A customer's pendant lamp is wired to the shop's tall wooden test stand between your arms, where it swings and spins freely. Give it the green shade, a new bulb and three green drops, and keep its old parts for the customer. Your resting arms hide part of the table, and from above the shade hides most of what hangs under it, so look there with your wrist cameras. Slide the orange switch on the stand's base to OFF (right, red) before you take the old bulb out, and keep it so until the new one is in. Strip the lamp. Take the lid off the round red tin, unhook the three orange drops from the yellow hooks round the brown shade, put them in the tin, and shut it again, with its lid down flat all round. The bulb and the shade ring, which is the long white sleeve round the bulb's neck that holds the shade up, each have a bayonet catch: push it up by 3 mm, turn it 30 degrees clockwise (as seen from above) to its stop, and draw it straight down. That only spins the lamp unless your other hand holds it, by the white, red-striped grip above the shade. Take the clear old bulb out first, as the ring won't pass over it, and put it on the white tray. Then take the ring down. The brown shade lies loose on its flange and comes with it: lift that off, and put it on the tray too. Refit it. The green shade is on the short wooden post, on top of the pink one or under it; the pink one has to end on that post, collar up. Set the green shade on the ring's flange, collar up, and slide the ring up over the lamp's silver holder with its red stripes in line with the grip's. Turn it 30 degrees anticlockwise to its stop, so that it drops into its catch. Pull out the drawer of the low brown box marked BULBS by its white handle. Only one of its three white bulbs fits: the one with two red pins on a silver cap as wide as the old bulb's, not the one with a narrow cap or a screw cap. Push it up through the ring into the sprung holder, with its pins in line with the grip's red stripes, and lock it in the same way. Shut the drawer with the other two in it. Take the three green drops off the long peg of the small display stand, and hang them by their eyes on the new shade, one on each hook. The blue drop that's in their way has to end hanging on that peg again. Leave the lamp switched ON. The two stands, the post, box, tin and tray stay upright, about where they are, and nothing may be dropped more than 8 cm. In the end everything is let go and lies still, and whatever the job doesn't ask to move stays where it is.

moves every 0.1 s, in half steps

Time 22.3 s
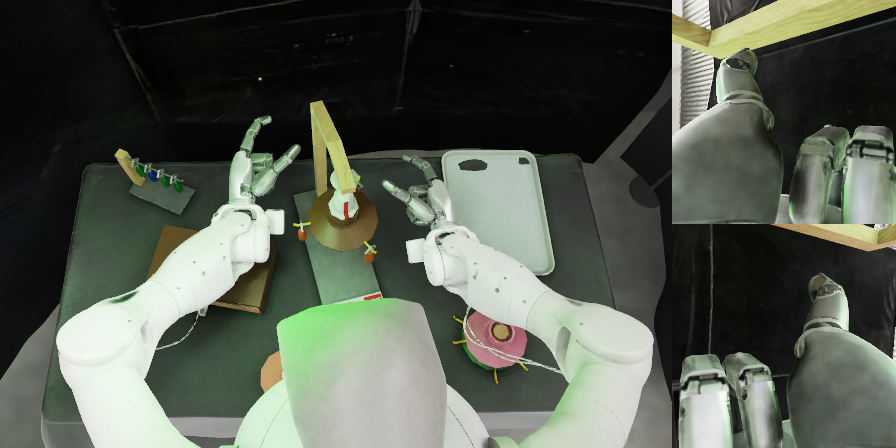C566 R532753386413496550458454422095e605714287 L479733394579483559448533579096e418706287

L501500499500500500460
L501502499500500500460
L499502499500500500460
L499500499500500500460e499510493
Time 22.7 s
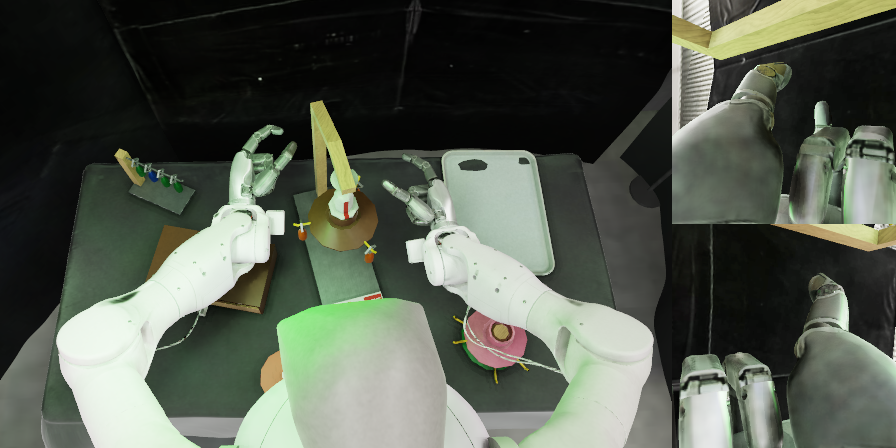C566 R532753386413496550458454422095e605714287 L480733394579483559448533579028e418706287

L500500500500500500463e500510494
L500504500500500500485
hold
hold
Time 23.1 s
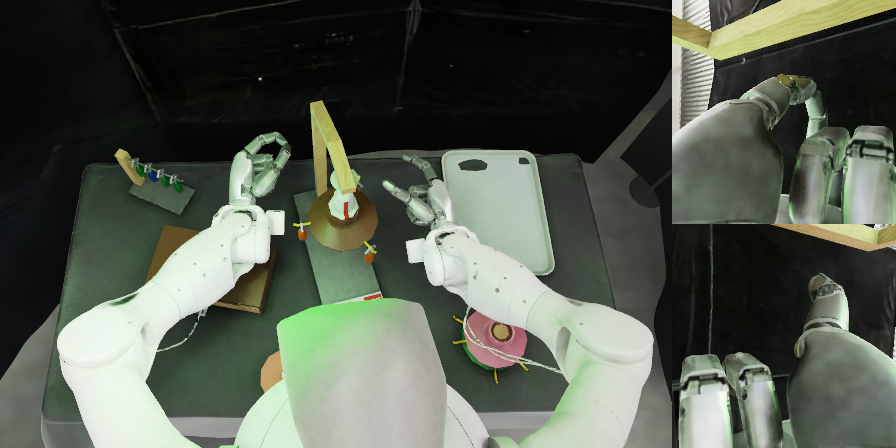C566 R532753386413496550458454422095e605714287 L480733394579483559448533579000e418707286

hold
L501504496499502501500e497502497
L506510486496506504500e491502492
L511520474493510510500e483502486
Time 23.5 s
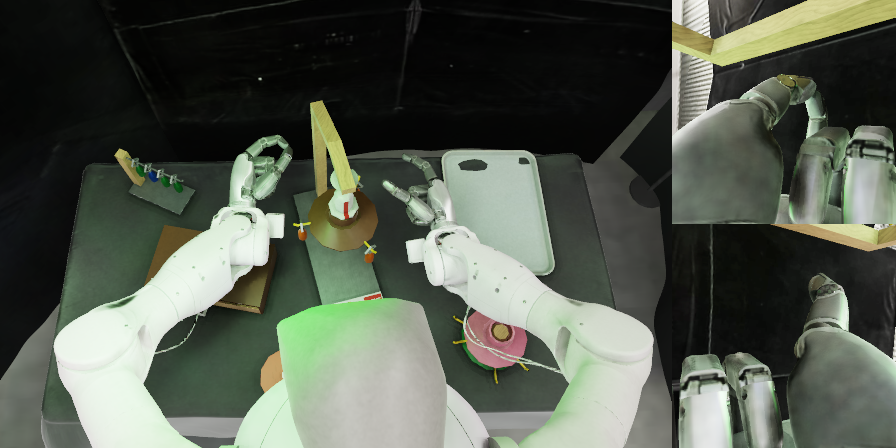C566 R532753386413496550458454422095e605714287 L481735392582487556450533580000e417708285

L514530463492514517500e477502480
L514536452490516521500e472500472
L512540442490518524500e467500468
L509544436489520528500e466498463
